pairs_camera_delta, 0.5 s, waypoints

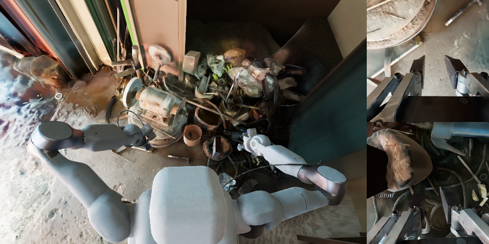R 362 166 1387, -9 19 98, 99 -8 11, 23. L -204 143 1278, 11 29 95, 67 69 -29, 29. Camera 1503, 2 -40 -92

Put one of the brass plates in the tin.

R: position x=+133 y=+100 z=+98 rotation rx=+4.4 ry=-7.4 rz=-22.0 grip=-1 | L: position x=+0 y=+0 z=+0 grip=+1
